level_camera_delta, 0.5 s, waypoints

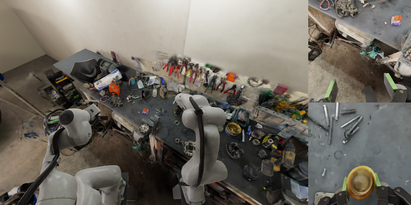R 213 1101 755, -40 89 21, 46 1 89, 48. L -406 753 465, -2 86 50, 100 1 3, 88. Camera 1152, -2 78 63, 100 2 0

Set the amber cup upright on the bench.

R501514501509501517466
